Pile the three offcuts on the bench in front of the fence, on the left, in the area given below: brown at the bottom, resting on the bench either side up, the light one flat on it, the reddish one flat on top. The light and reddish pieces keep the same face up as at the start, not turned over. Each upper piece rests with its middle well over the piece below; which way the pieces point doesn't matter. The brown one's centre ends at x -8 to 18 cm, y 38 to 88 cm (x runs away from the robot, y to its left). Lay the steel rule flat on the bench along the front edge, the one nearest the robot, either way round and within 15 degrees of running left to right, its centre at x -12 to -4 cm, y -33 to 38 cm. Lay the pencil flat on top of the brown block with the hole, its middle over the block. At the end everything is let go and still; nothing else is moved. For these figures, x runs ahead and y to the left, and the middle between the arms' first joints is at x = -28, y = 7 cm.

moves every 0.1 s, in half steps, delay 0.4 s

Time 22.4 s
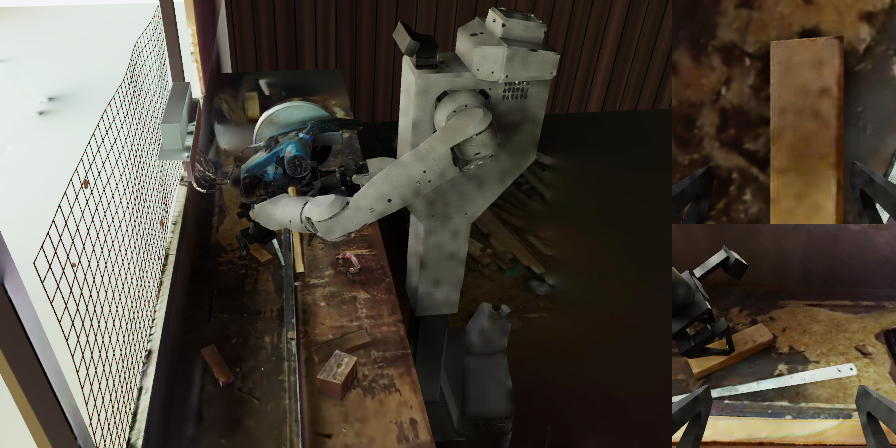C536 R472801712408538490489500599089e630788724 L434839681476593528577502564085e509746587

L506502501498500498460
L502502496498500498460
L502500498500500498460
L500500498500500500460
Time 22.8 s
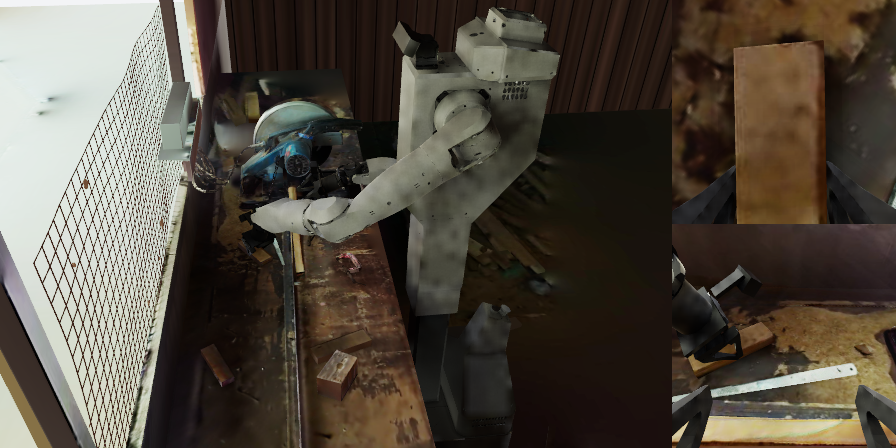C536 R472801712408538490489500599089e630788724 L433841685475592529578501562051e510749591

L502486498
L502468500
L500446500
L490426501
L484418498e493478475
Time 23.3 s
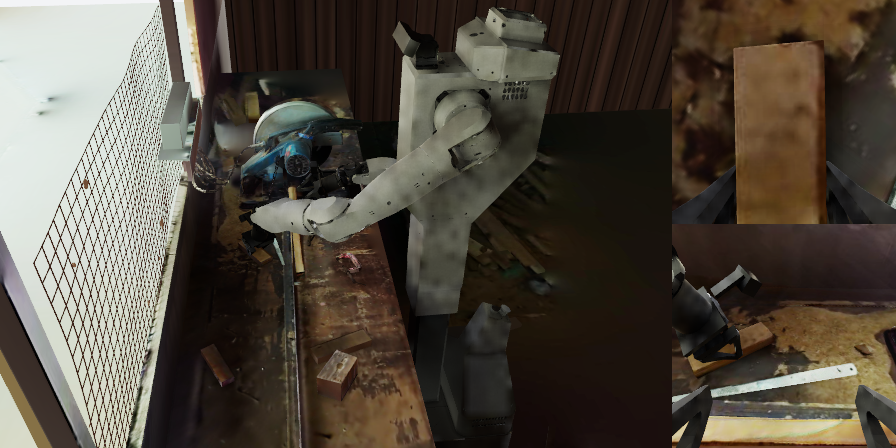C536 R472801712408538490489500599089e630788724 L434841685476593529578501562051e510749590

L488424499
L494460497
L498484498
L498494502
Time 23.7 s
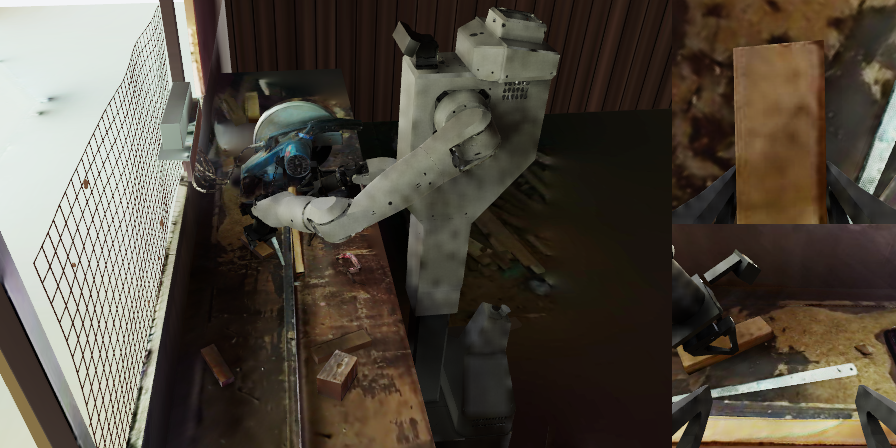C536 R472801712408538490489500599089e630788724 L435830685477593529579500562051e509746587

L496496500
L496498500
hold
hold
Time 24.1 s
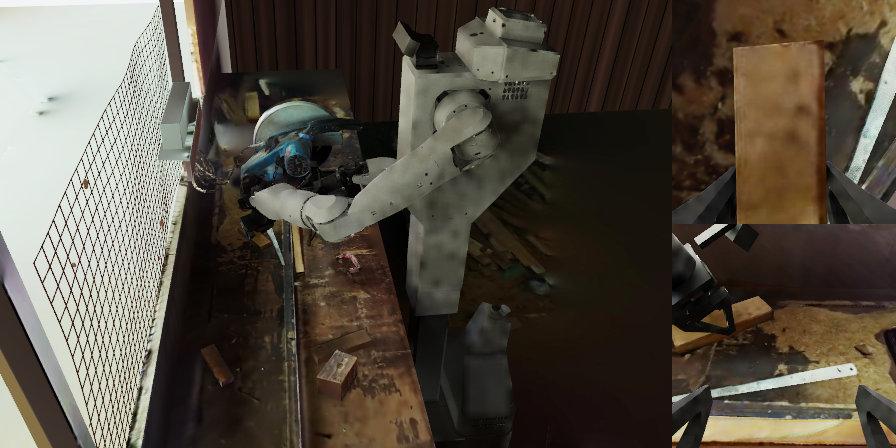C536 R472801712408538490489500599089e630788724 L434825685476593529579501562051e509745584

L512498479500494500490
L525498458500486500490
L539504438500482498490
L546514426500480498490e534506427
L550512429500480496490e530496427
L541500434500482498490
L527486438502480504490
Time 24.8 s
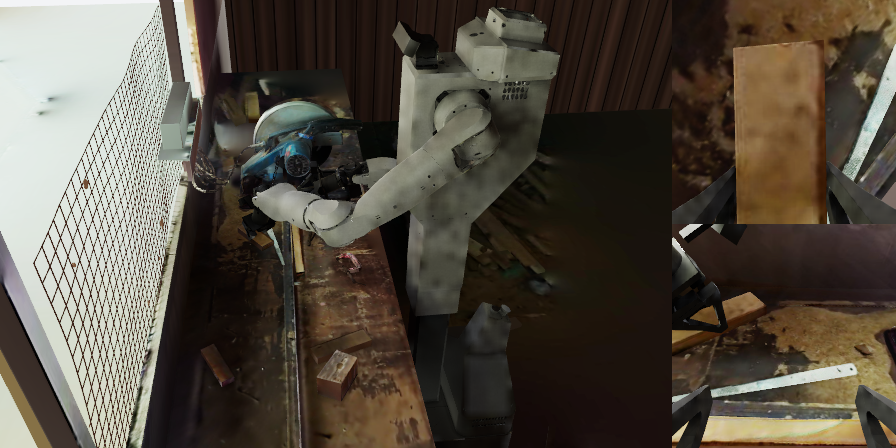C536 R472801712408538490489500599089e630788724 L437823679473592527573502568051e513746578

L537496438502480502490
L549506435500480498490e535490437
L551512433500480498490e533484439
L539498436500482500490
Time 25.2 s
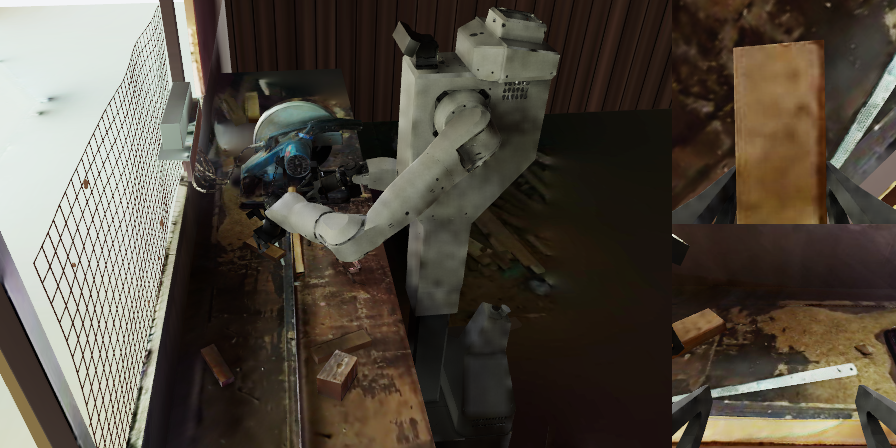C536 R472801712408538490489500599089e630788724 L445823666470593522563502577051e520748565

L523484434502480504490
L533494435502480502490
L545504434500480500490
L549508435500480498490
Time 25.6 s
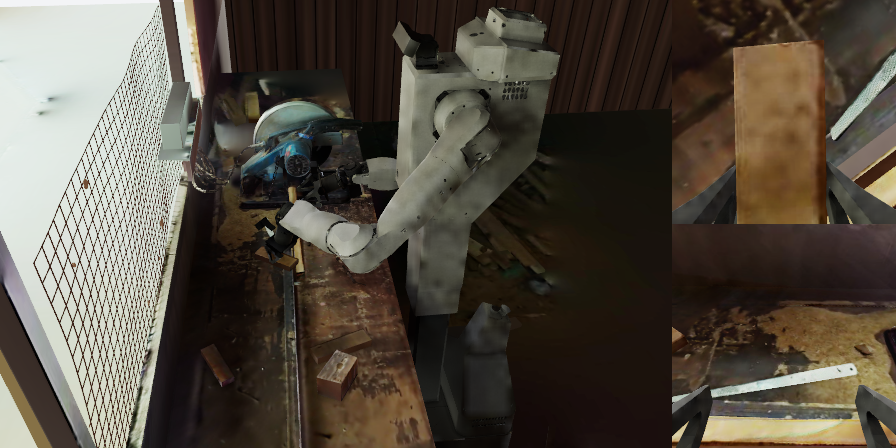C536 R472801712408538490489500599089e630788724 L455826653469593518552501585051e528747554

L547504437502480498490
L539498434502480500490
L539498432500480500490e545484453
L537498434500478500490
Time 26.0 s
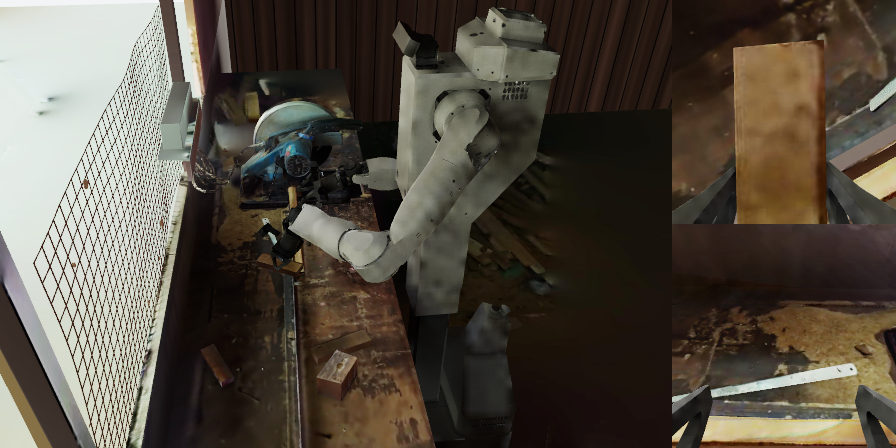C536 R472801712408538490489500599089e630788724 L462825641466593514540501592051e536746544

L537498436500480500490
L539498436500480502490
L543502432500480500490
L543502434500478500490
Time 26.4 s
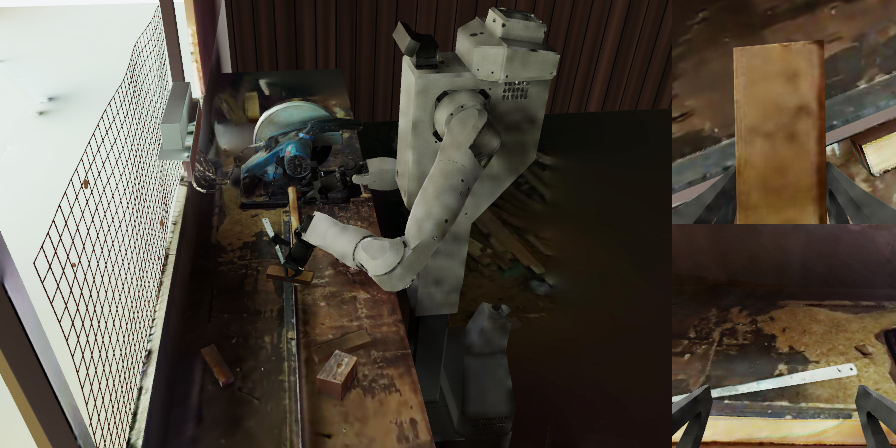C536 R472801712408538490489500599089e630788724 L470824628464593509526501596051e546744535

L539498434500478500490
L541498434500480500490
L543500434500480500490
L541500432498480500490
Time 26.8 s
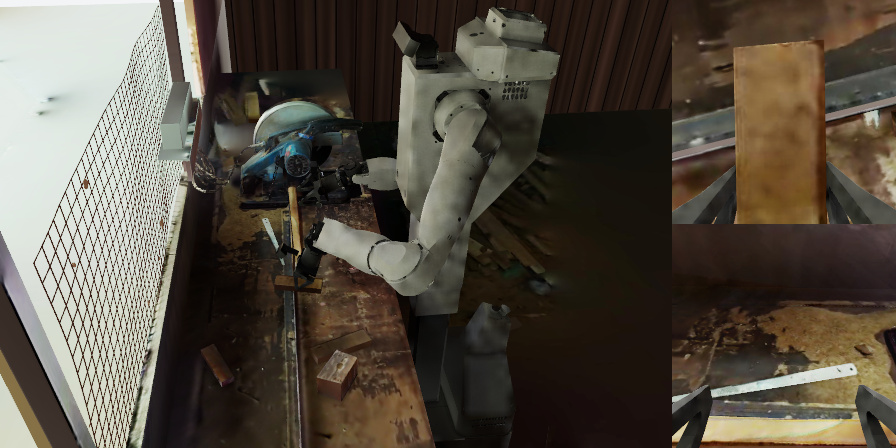C536 R472801712408538490489500599089e630788724 L478824616463593504513501599051e555741528

L541500434500480500490
L539498434500480500490
L541498432500478500490
L541498432500478500490
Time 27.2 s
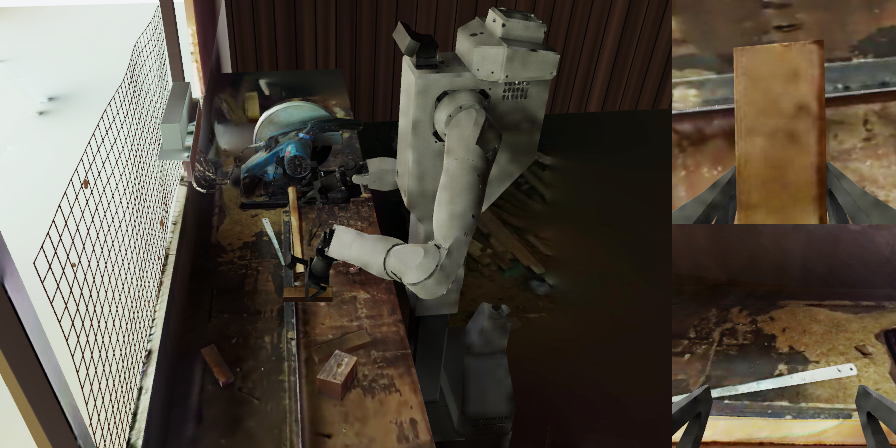C536 R472801712408538490489500599089e630788724 L486824604463593499499501600051e565737521

L541498434500480502490
L541500434498480502490
L543500434498480500490
L543500434500480500490
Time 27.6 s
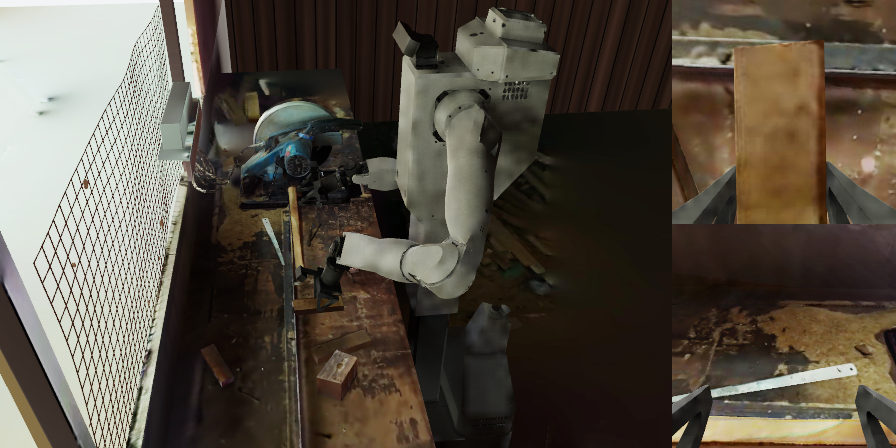C536 R472801712408538490489500599089e630788724 L494824591464593494484500599051e575731516

L541498434500480500490
L541508434500480500490
L539518438500480500490
L526536461500488500490
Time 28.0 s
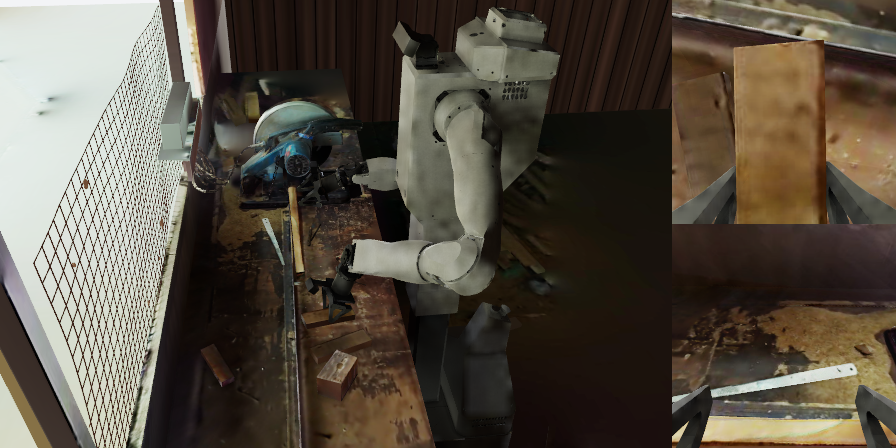C536 R472801712408538490489500599089e630788724 L502824579464593488471501596051e584725512

L516550480498494498490
L505544492
L497534508
L495520512
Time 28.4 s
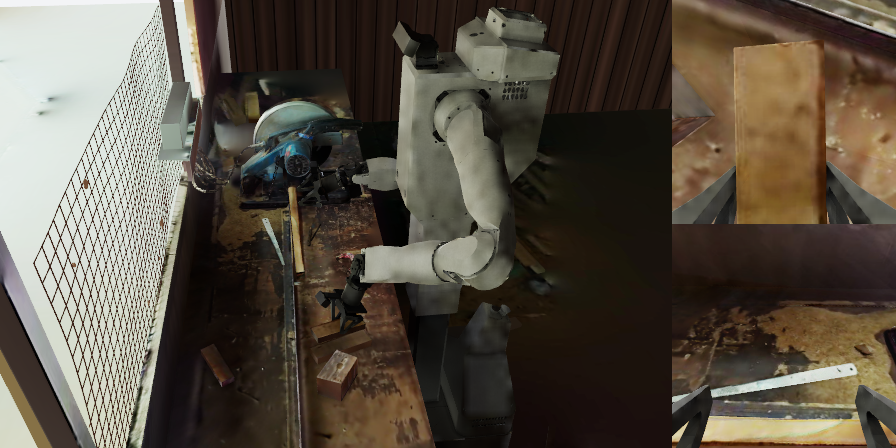C536 R472801712408538490489500599089e630788724 L509827568466593484459501591051e590720510

L495516506
L496510504502500502523
L498504504502500502523
L498502504500500502521
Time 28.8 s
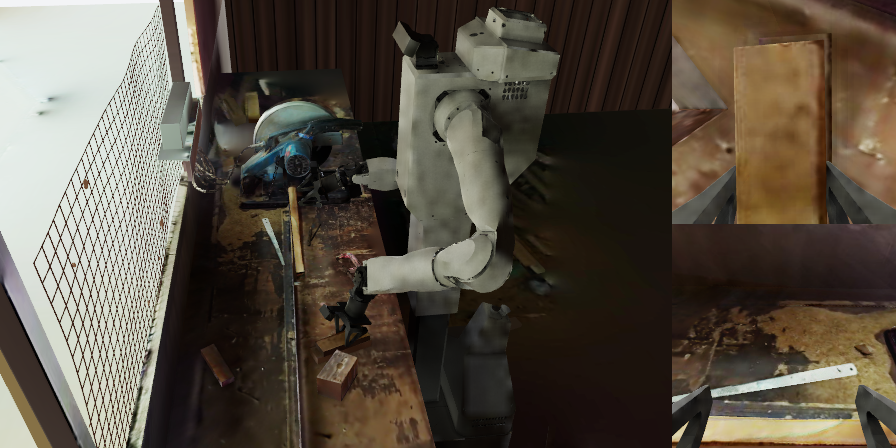C536 R472801712408538490489500599089e630788724 L510834566468593483458502591051e590722510

L500502504500500500505
L500500504
L499502506
L500502504
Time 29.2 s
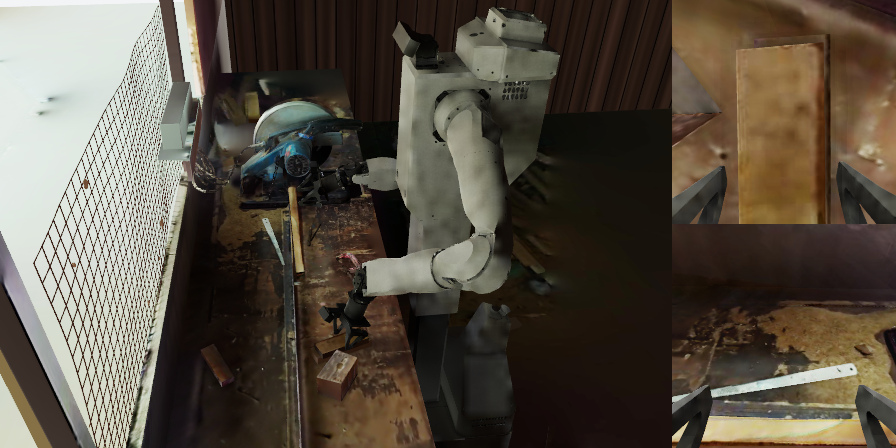C536 R472801712408538490489500599089e630788724 L509835566467593483458501591072e590723510

L502484504
L506468505
L510444505
L511428495
L509424493
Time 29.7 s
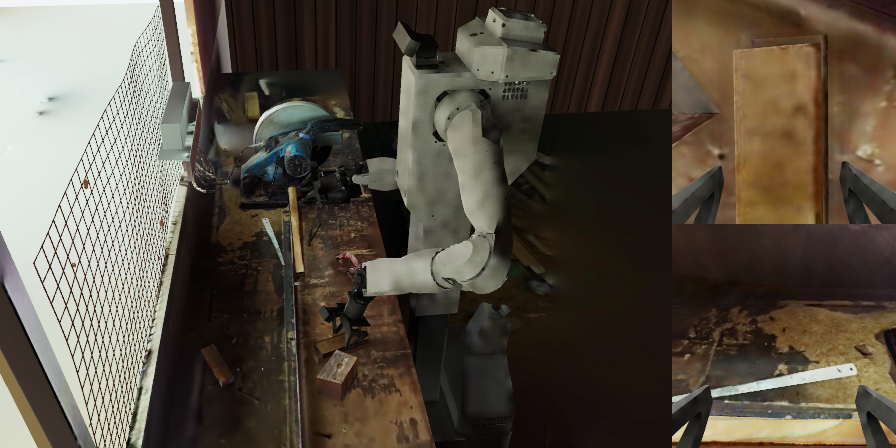C536 R472801712408538490489500599089e630788724 L510835567467593484458501591072e590722510

L509430495
L506460497
L500484496
L499498494
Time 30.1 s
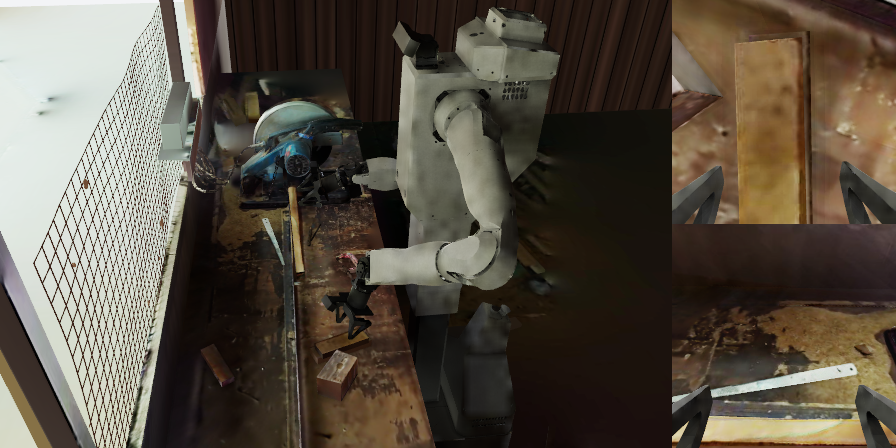C536 R472801712408538490489500599089e630788724 L512823569467593484459500591072e593718509

L498498496
hold
hold
hold
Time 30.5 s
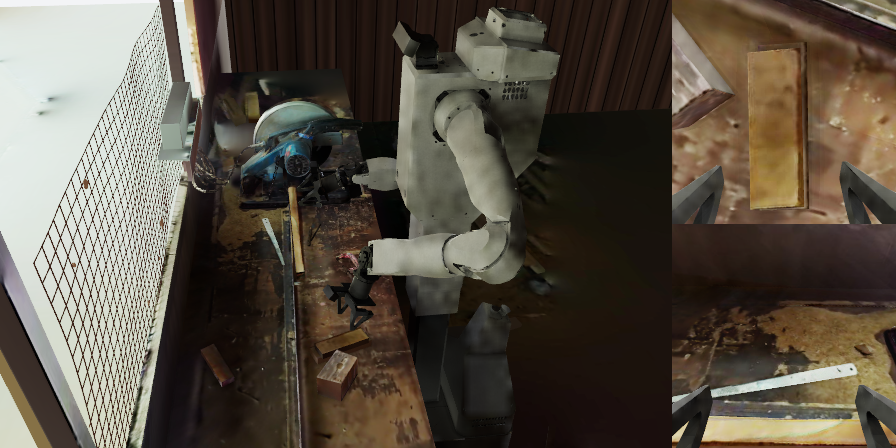C536 R472801712408538490489500599089e630788724 L513818569466593484459500591072e595714508

hold
R500500500500500500460 L477502491500512500500
R500500500500500500460 L454504483500522500500
R500500500500500500463 L432502475498528502500
R500500500500500500483 L424500474498528504500
Re498500520 L425502482500530502500
Re498500522 L427502482500530502500
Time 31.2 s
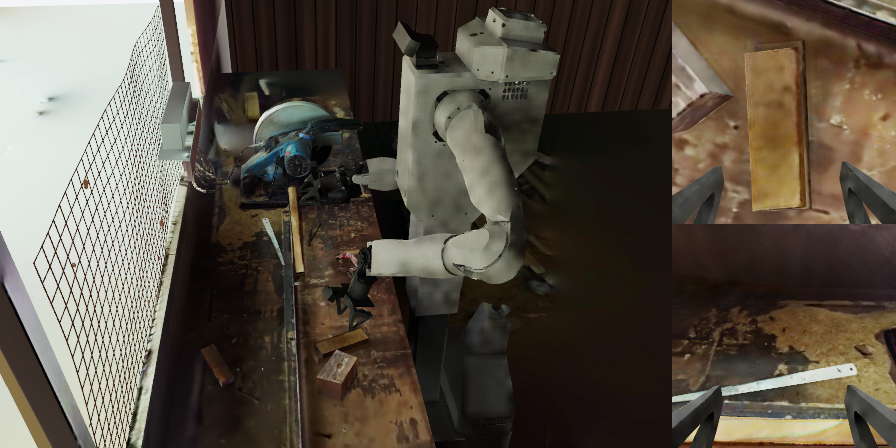C536 R472801712408538490489500599056e630788724 L510819567467594487466501594072e594715508

L426502478500530502500
L424502478500530502500
L424502478500530502500
L426502480500530502500
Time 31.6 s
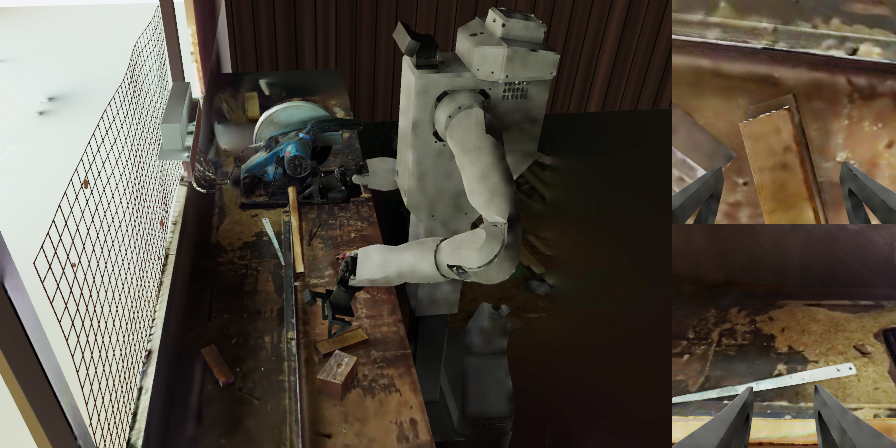C536 R472801712408538490489500599037e630788725 L496819562464593494486501599072e591716508

L426502480500530502500
L426502480498530500500
Re499500514 L424500480498530500500
Re499500514 L424500482500530502500
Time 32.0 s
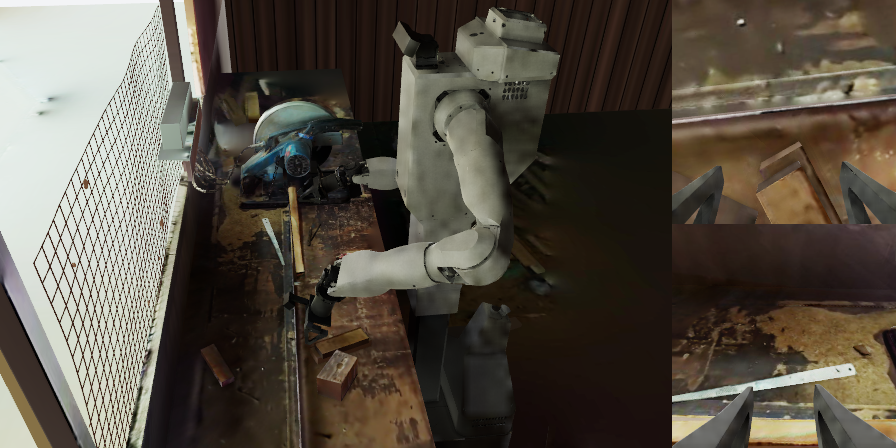C536 R472801712408538490489500599037e630788726 L482820558463593503508500600072e585718509

L425502482500530502500
L428504480500530502500
L424502480500530502500
L420500481500530502500
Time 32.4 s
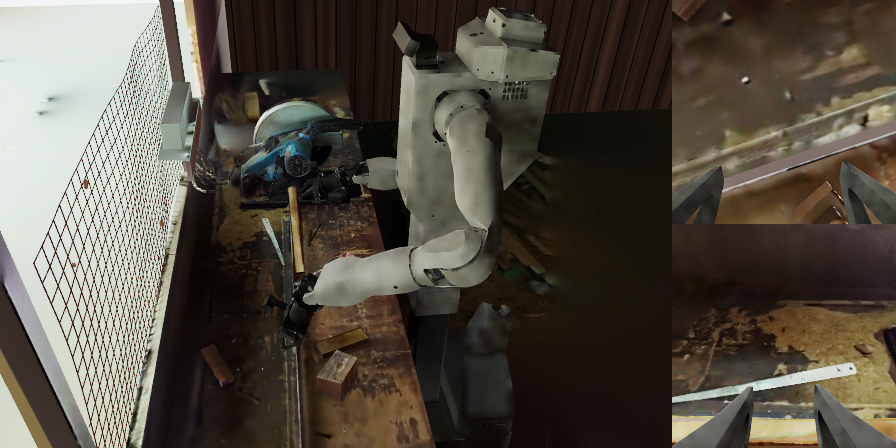C536 R472801712408538490489500599037e630788727 L468820553464593511530500595072e577720512

L418498481500530502500
L419498485500532504500
L419498485500532504500
L419498485500530502500e431524541
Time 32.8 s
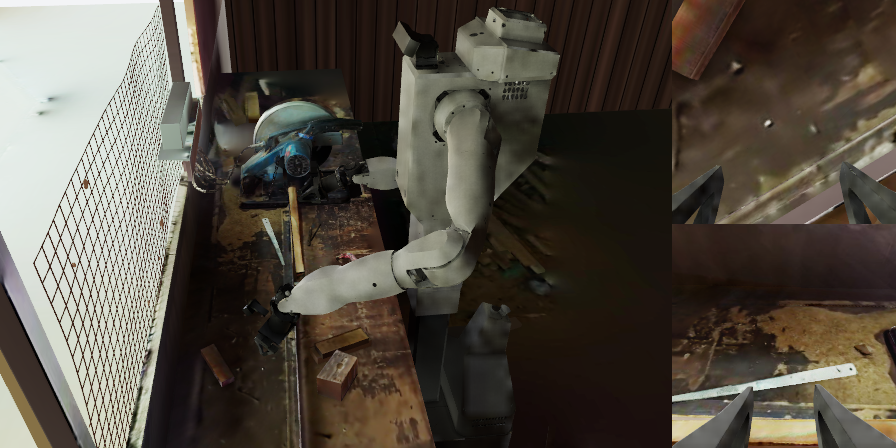C536 R472801712408538490489500599037e630788728 L455822548469593519550500587072e566723515

L425498488500528502500e435528543
L438504495500524502500
L462516496500520498500
L474508499500512500500
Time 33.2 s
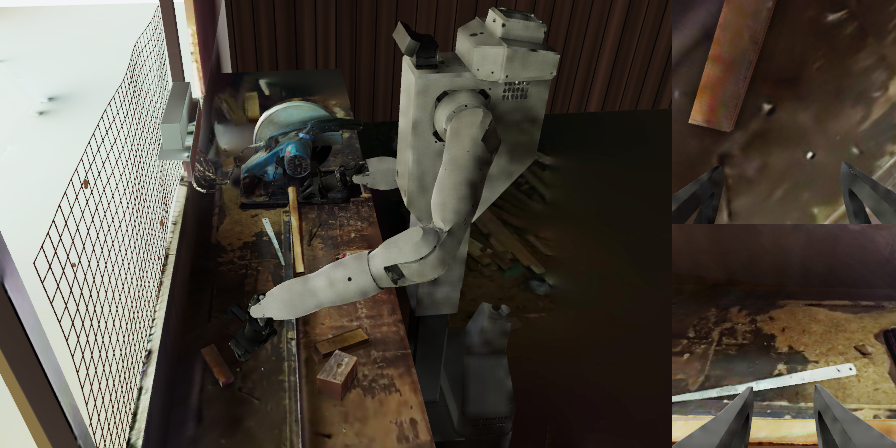C536 R472801712408538490489500599037e630788728 L441822543473593525568500574072e554725521

L472500499500510502500
L474496501500512502500
L473498493498510502500
L480502502500508502500e482516520
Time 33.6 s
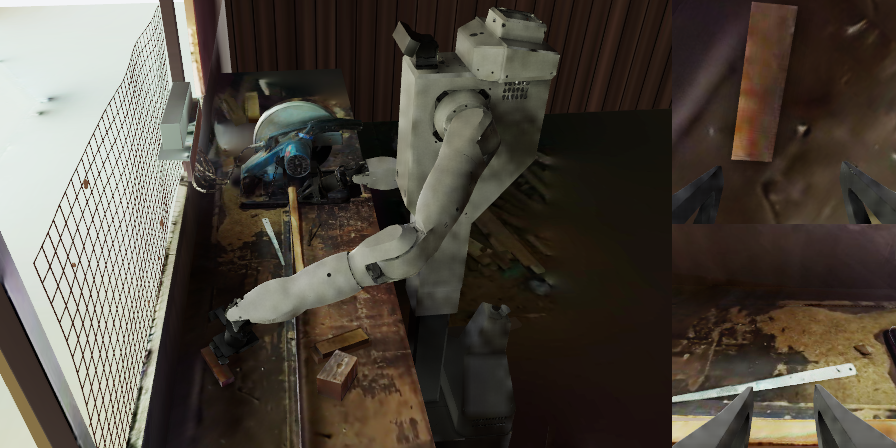C536 R472801712408538490489500599037e630788728 L433824541477593528577499564072e544728527

L481502504500508500500e484518520
L485506504502508500500
L492514501500508498500
L490510503500508500500
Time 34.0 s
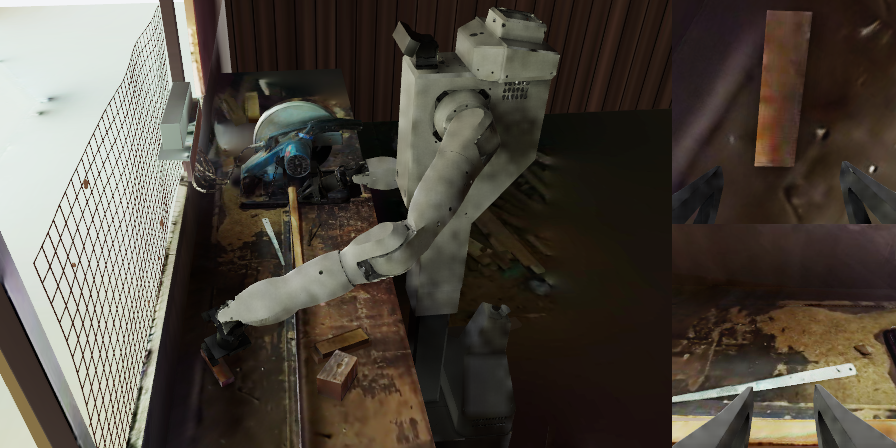C536 R472801712408538490489500599037e630788728 L428822539477593529580501560072e540729530

L492504503500506500500
L497502506
L501504506
L502502504
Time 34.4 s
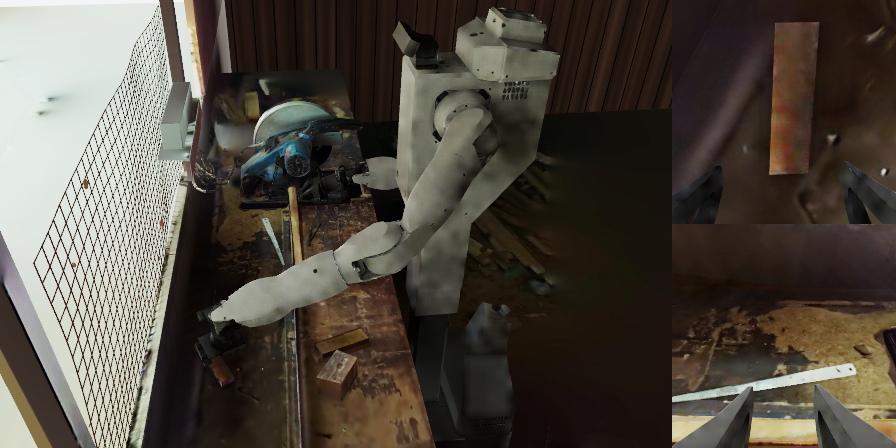C536 R472801712408538490489500599037e630788728 L425822539478593531583501556072e537730533

hold
hold
L503522506500504500500
L509542511500508500500
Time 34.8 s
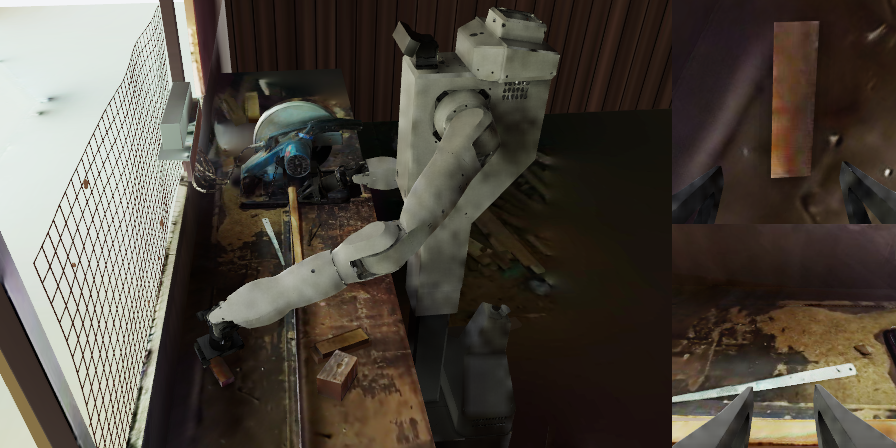C536 R472801712408538490489500599037e630788728 L425823539479593531583501555072e535731535

L506558519500508500500
L509568525500506498500
L501564526
L493558527
L491548523
L491538523
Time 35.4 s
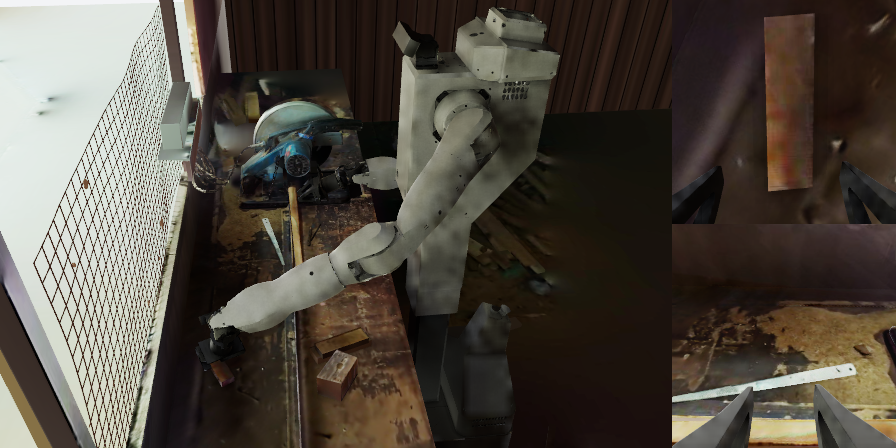C536 R472801712408538490489500599037e630788728 L425831541479592532586501551072e533735539

L497522514500500500460
L499510506500500500460
L502502500500500500460
L500500498500500500460
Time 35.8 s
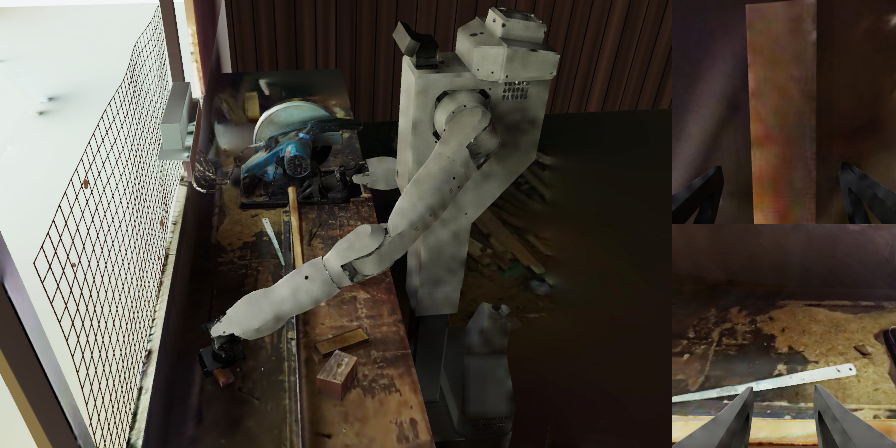C536 R472801712408538490489500599037e630788728 L424840545480593532586501551072e530740545

L500500498500500500460
L500500500500500500460
L500484498
L500466500
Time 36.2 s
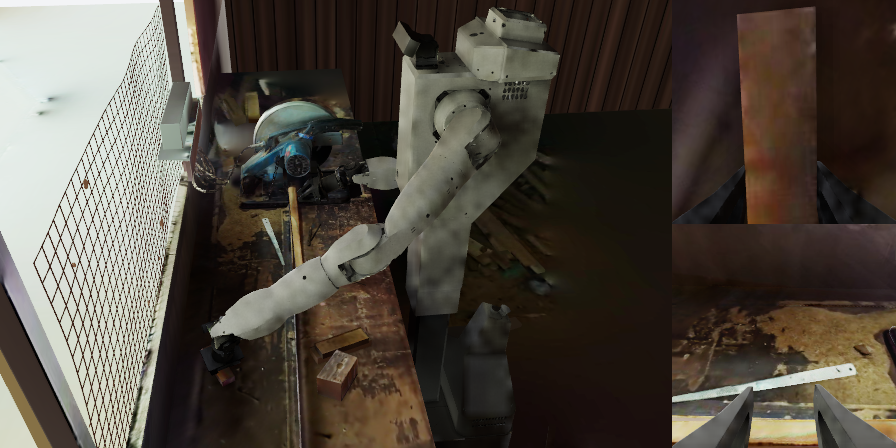C536 R472801712408538490489500599037e630788728 L423841547480593532586501550040e529741547

L503446494
L497430488
L494448485
L493476487
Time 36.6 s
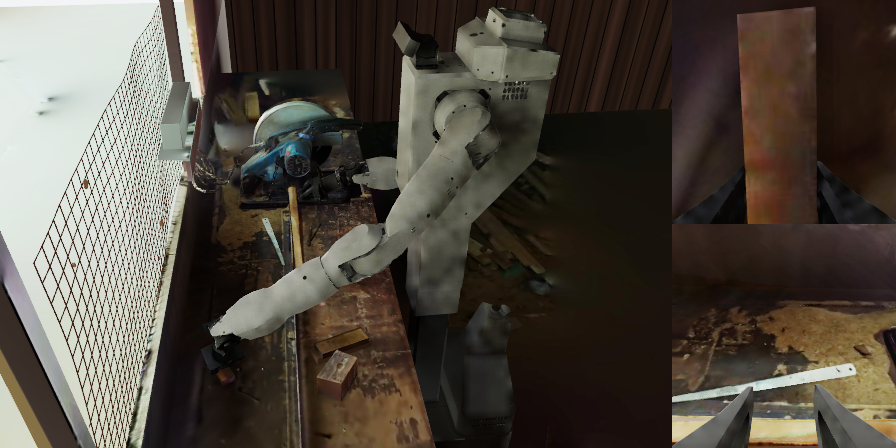C536 R472801712408538490489500599037e630788728 L425841548481593533587500550040e530740545

L499496494
hold
hold
hold
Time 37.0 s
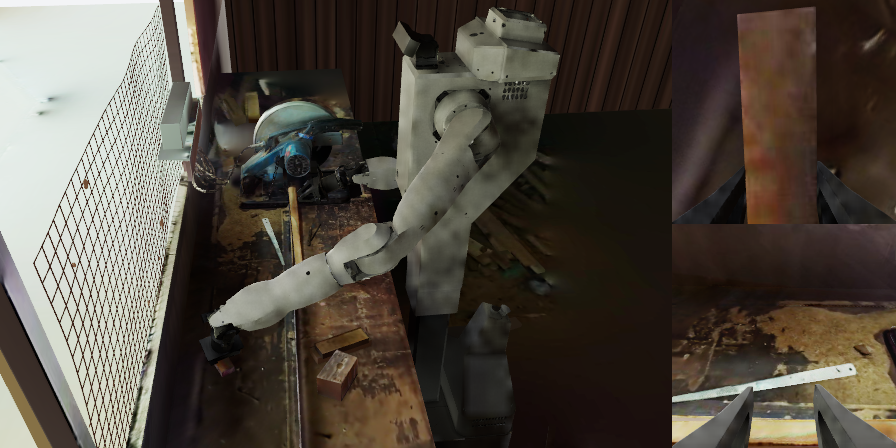C536 R472801712408538490489500599037e630788728 L423830545479592532586502551040e532735540

hold
L523496507500514500490
L547494513500528500490
L565488515502538500490
L569486497500536500490
L567480493500536502490
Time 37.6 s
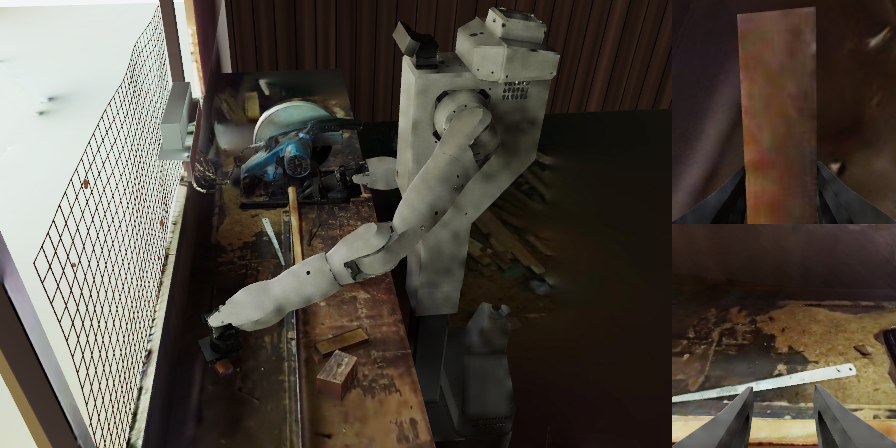C536 R472801712408538490489500599037e630788728 L425831547481593532588502548040e534734538

L566480501500538502490e546490463
L567480509500540500490e546494467
L567488511502538500490
L577496510500538498490
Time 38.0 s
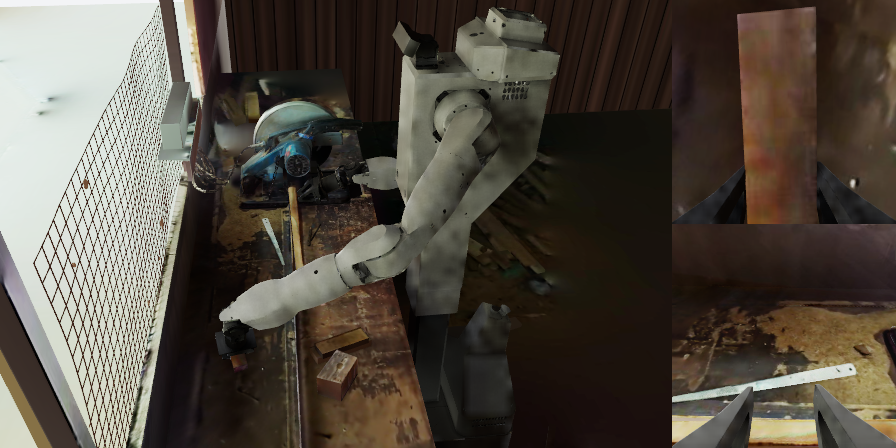C536 R472801712408538490489500599037e630788728 L439831550491593536597500523040e540732532

L576492506500538500490
L570486507500538502490
L570486507500540502490
L566482507500540500490e541494478
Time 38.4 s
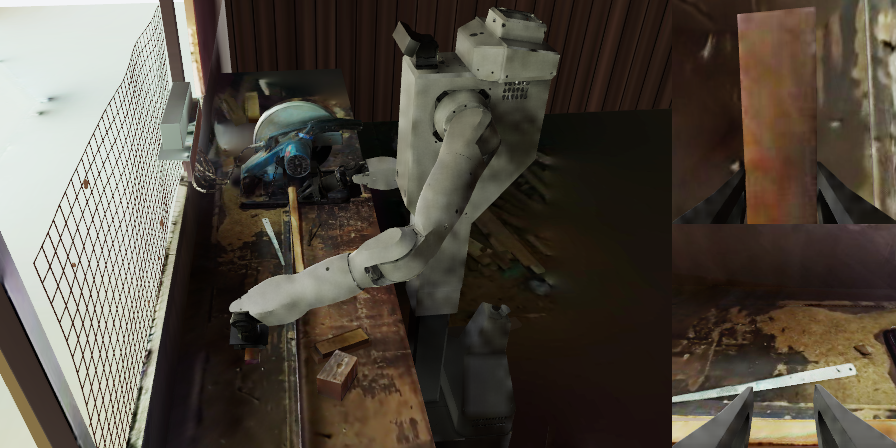C536 R472801712408538490489500599037e630788728 L451827554502593538600501494040e547729526

L565480509502538500490e540498480
L567488511502538500490
L582498509500540498490
L578494508500540500490
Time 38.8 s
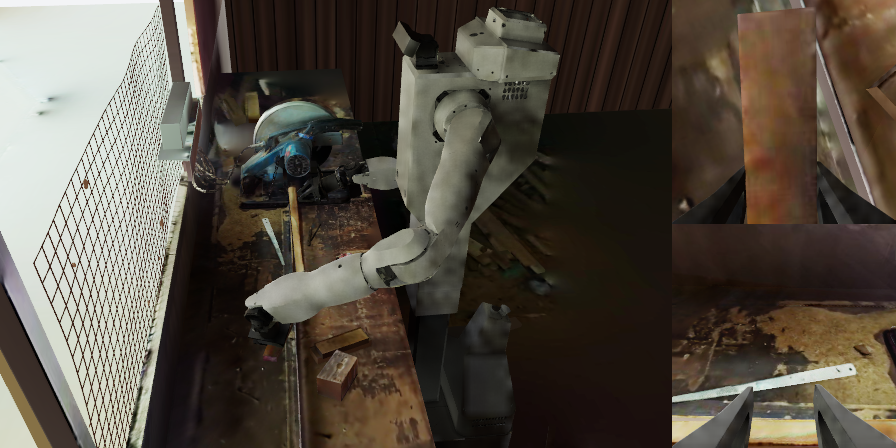C536 R472801712408538490489500599037e630788728 L466825556513593535594500466040e554726521

L569486511502538500490
L569486509500538500490
L567486509500538500490
L567484511502540500490e540494486
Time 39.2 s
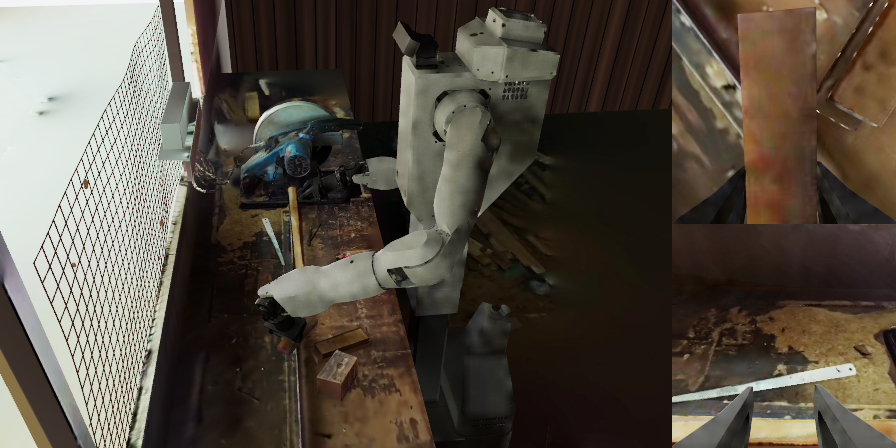C536 R472801712408538490489500599037e630788728 L480824560522593531581501441040e561725517

L569486509500540500490e540496486
L569504509500536500490
L571520510500534498490
L544534507502520498490
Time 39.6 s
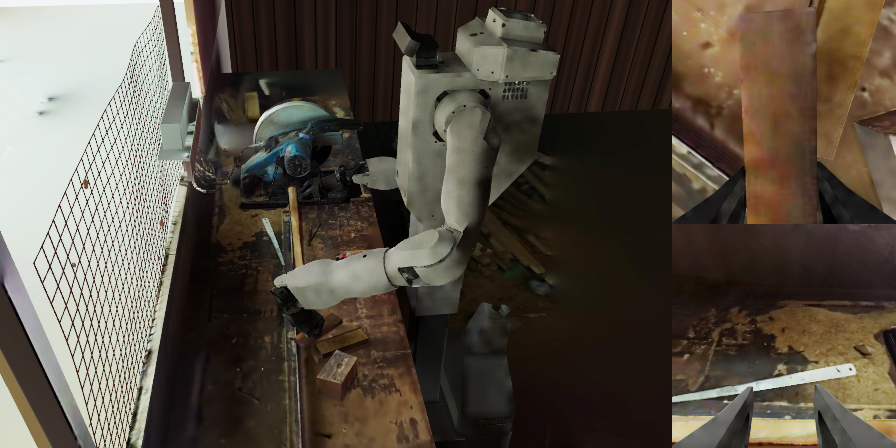C536 R472801712408538490489500599037e630788728 L493821562529593523561501421040e567723515

L518542500502506498490
L504538498
L500532500
L499520508
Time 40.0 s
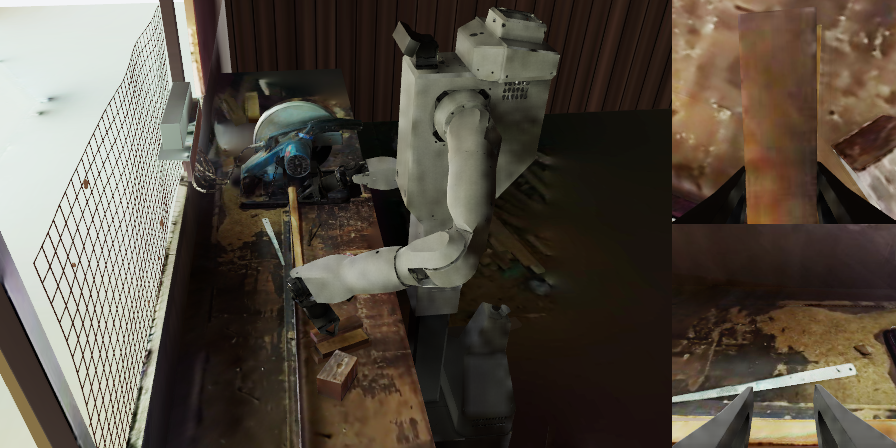C536 R472801712408538490489500599037e630788728 L504823564533593516542501409040e571723513

L501516506
L500508502500502500524
L500504498500502500524
L500500502500500500522
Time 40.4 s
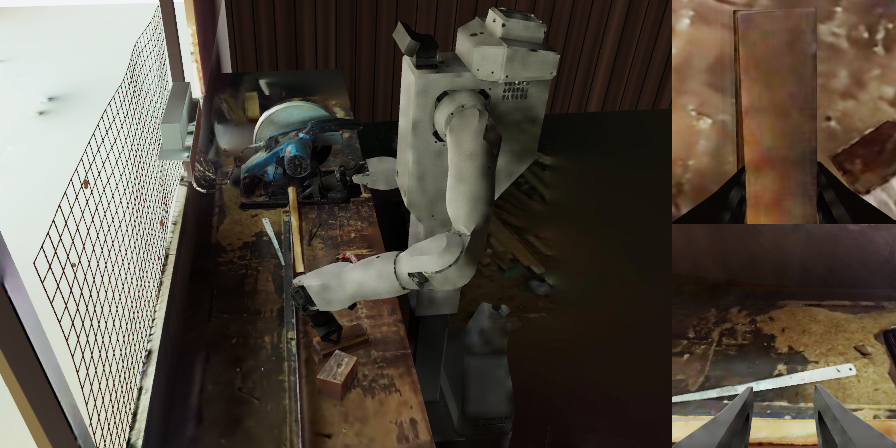C536 R472801712408538490489500599037e630788728 L504829563533593517543501410040e571725514

L500502502500500500505
hold
hold
hold
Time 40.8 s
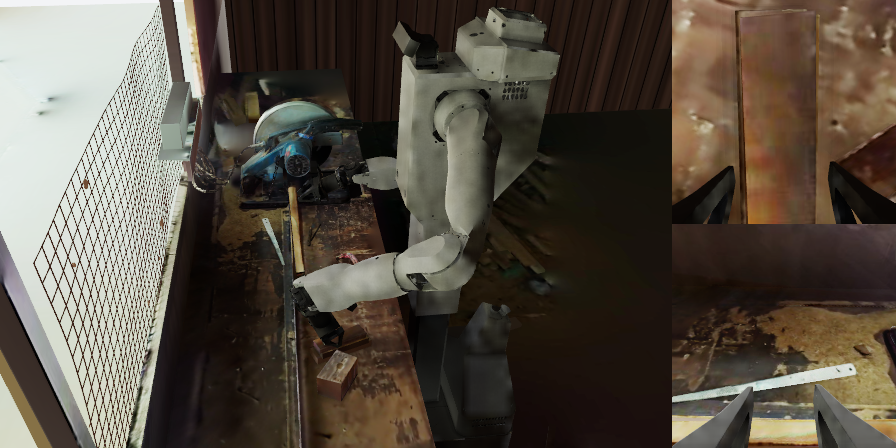C536 R472801712408538490489500599037e630788728 L505830563534593516542501409062e571725514

L498484498
L494468497
L489444493
L483426490
L481422486
L483428486
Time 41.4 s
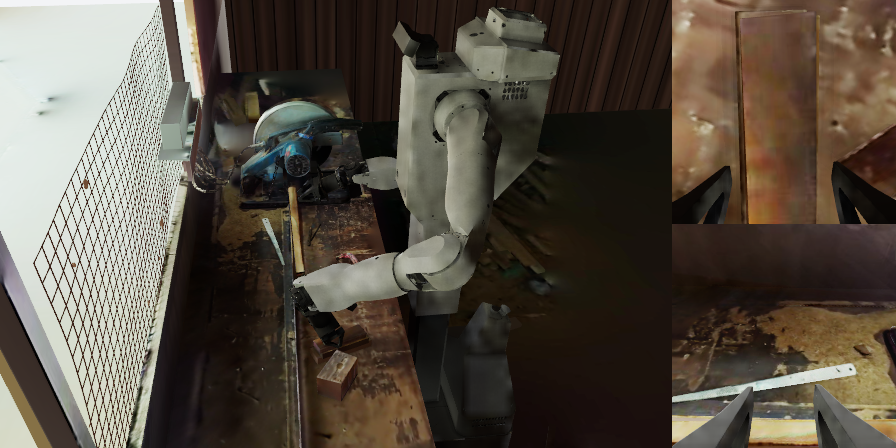C536 R472801712408538490489500599037e630788728 L505829564535592516542500409062e571724514

L493460493
L496484496
L500496496
hold
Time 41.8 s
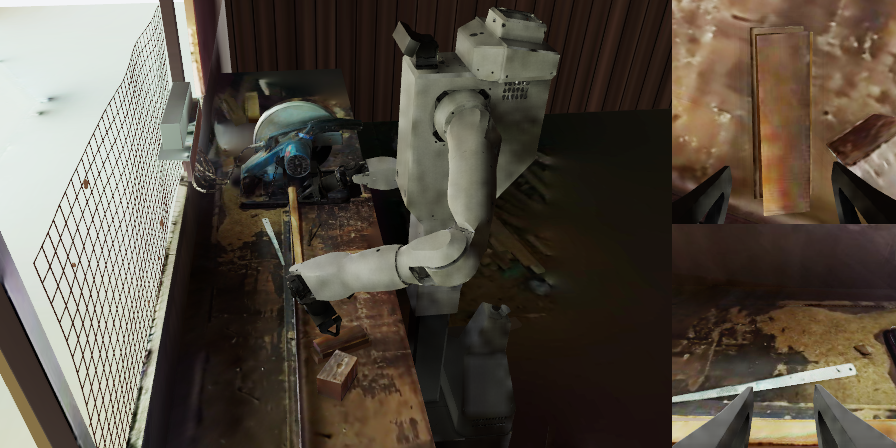C536 R472801712408538490489500599037e630788728 L502816563534593516542500409062e572721513

hold
hold
hold
hold
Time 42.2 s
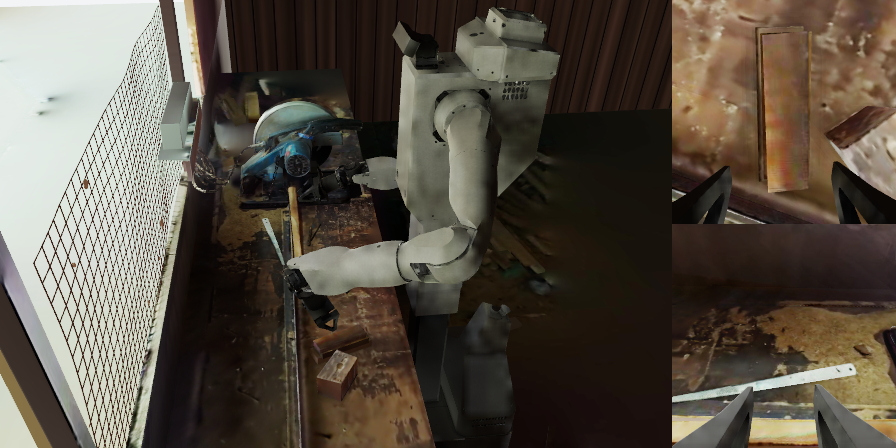C536 R472801712408538490489500599037e630788728 L501813563533593517542501409062e572719512

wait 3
R498498498e498500500
R491496491504494502500e492504501
R482492482507488507500e484508500
R471486471509482511500e472512501
R464486462513478511500e464516502
R459486453517472514500e455518503
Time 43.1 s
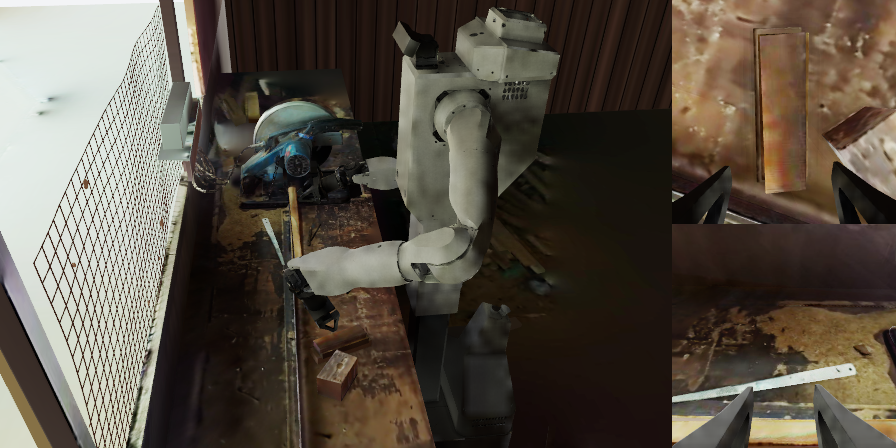C536 R472801712408537489488499599037e629789728 L501813563533593517542501409062e573719512

R455486447521466514500e447518504
R456490443525462513500e441520504
R456496439529460513500e435520505
R458502437533458512500e429518505
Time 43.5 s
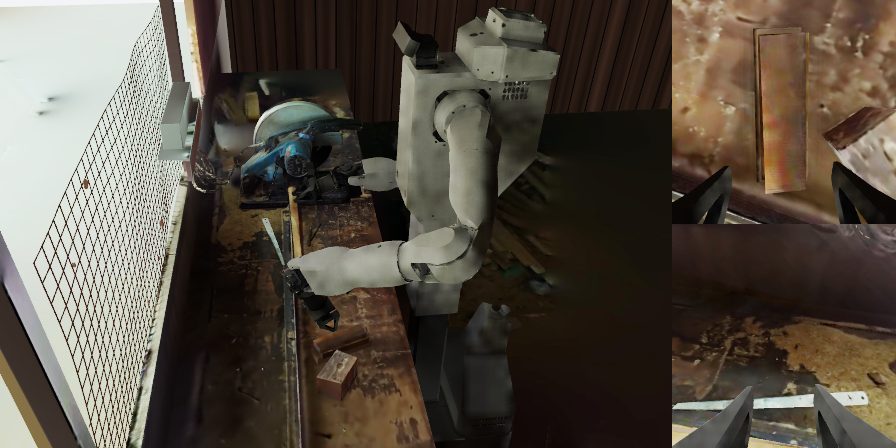C536 R466799704408531478473489596037e623791728 L501813563533593517542501409062e573719512

R462512440537456508500e425518504
R465520448540454504500e421516504
R466530458542454500500e417514505
R469538471547456497500e417510505
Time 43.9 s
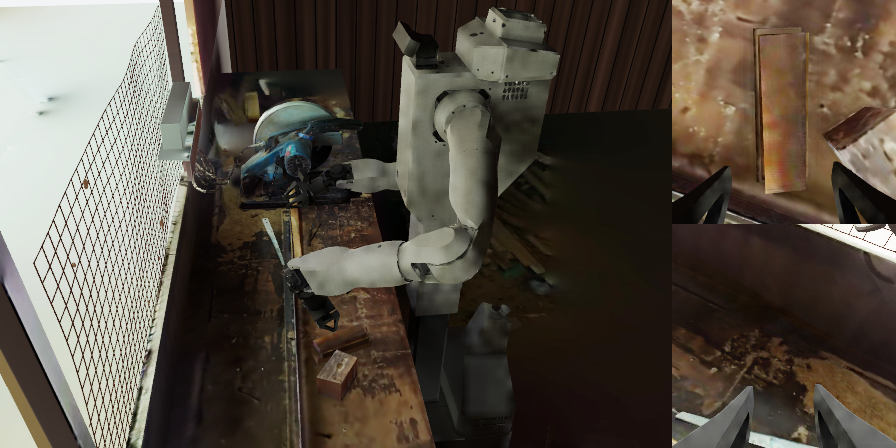C536 R459799692415531458449468580037e612794729 L501813563533593517542501409062e573719512

R471544485551458495500e417508505
R474546499553462492500e419504503
R476548518554466488500e419502503
R476544534554470486500e421498504
